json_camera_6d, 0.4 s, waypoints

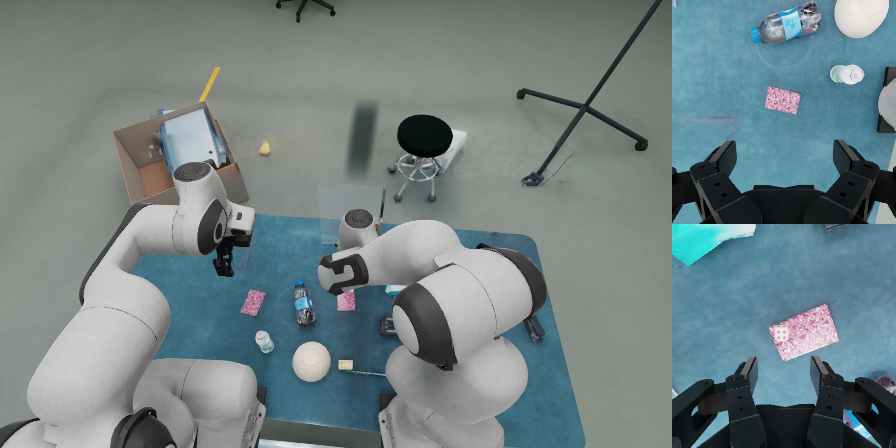R 39 170 1138, -5 56 83, -36 76 -54, 48. L -271 92 950, 1 59 81, -3 81 -59, 85. Camera 1136, 0 -56 -83
{"right": {"position": [0.039, 0.170, 1.138], "rotation": [0.930, 0.328, -0.168, -0.365, 0.760, -0.538], "gripper": 0.048}, "left": {"position": [-0.271, 0.092, 0.950], "rotation": [1.000, 0.017, -0.026, -0.029, 0.806, -0.591], "gripper": 0.085}}

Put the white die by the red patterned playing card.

{"right": {"position": [0.051, 0.172, 1.135], "rotation": [0.932, 0.300, -0.204, -0.363, 0.773, -0.520], "gripper": 0.048}, "left": {"position": [-0.271, 0.092, 0.950], "rotation": [1.000, 0.017, -0.026, -0.029, 0.806, -0.591], "gripper": 0.085}}
